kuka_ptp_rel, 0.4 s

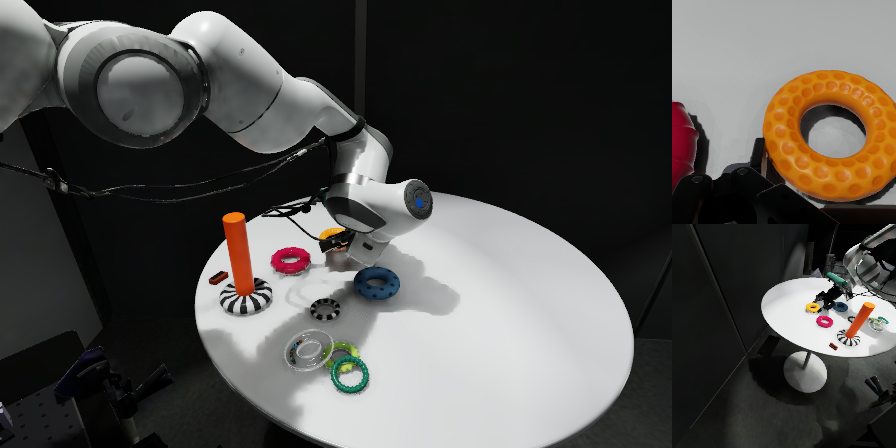R joints -7 58 2 -78 62 122 55, 743 95 18, 16 75 -64, 98 -21 0, 86. Camera 192 -493 508, 60 65 -47, 73 -68 -1

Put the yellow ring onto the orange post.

PTP_REL {A1 -0.04, A2 -12.75, A3 -1.09, A4 -10.75, A5 -1.04, A6 -2.81, A7 0.83}
GRIP(46.1)
